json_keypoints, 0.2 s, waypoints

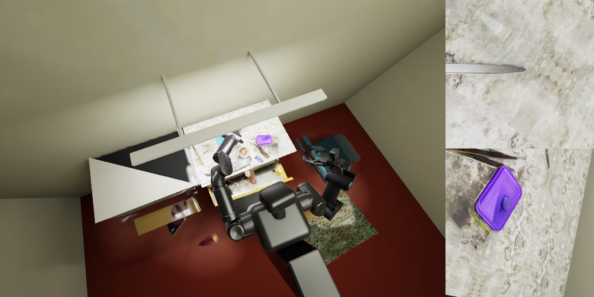R 264 -441 216, 74 31 -60, 40 -92 1, 103. L 580 -36 39, 20 -27 -94, -80 -60 0, 100. Camera 180 234 1223, 28 -10 -95, -32 -95 0
{"right": {"points": [174.8, -478.3, 287.7, 239.1, -384.5, 215.4, 288.1, -497.3, 217.0]}, "left": {"points": [555.5, -3.2, 152.1, 532.4, -72.3, 39.5, 627.8, 0.0, 39.2]}}

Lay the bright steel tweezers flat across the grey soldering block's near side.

{"left": {"points": [557.5, -3.3, 150.0, 551.2, -59.7, 37.3, 613.1, -12.7, 37.2]}}
